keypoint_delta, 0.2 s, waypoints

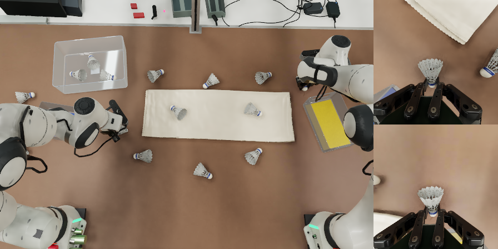R 556 1229 625, 0 100 0, 99 0 12, 31. L -347 1222 385, 0 100 0, 60 1 -80, 29. Camera 1241, -1 94 33, 100 1 0

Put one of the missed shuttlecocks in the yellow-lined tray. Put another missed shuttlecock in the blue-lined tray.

R499496496531500505470500497 L500499501482499523517499477
